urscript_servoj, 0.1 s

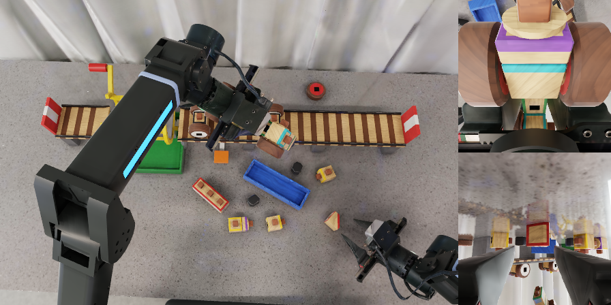R joints -45 132 25 17 -60 -90, 235 -276 41, 60 61 -52, -71 70 -1, 45. L joints -22 137 122 -65 46 105, 416 -55 243, -16 -72 -67, 78 -51 36, 31. Camera 150 3 845, 33 1 -94, -1 -100 -1
servoj([-0.7840, 2.3025, 0.4440, 0.2936, -1.0390, -1.5727]) # right
rq_move(117) # right
servoj([-0.3905, 2.3903, 2.1366, -1.1303, 0.8056, 1.8408]) # left
rq_move(160) # left

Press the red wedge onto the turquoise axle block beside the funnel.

servoj([-0.7773, 2.3176, 0.4346, 0.3325, -1.0530, -1.5463]) # right
rq_move(114) # right
servoj([-0.3972, 2.4131, 2.1383, -1.1046, 0.8117, 1.8944]) # left
rq_move(255) # left
